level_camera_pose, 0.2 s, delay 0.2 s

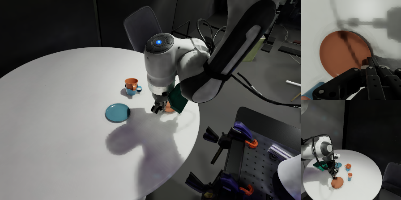R 97 516 496, 17 95 26, -50 31 -81, 3. Camera 537, 6 69 72, 100 -9 0
R524629374517595526450531419003

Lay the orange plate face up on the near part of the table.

R524626373517595526450531419020
